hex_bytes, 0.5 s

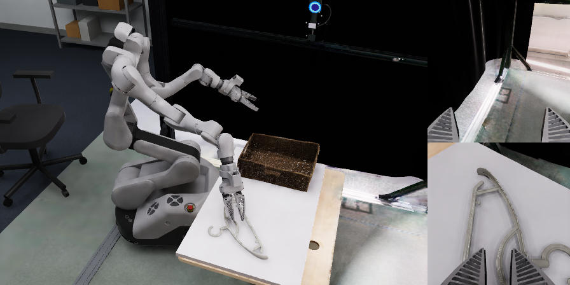R 101 1226 1218, 18 82 -54, -95 0 -31, 34. L 248 1145 2080, 86 52 -1, -1 0 -100, 118. Base. Camera 1272, 0 56 83, 100 0 0

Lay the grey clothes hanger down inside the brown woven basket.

76D7FB8AF7FD7FA7FBB69800800800800800800039800800800
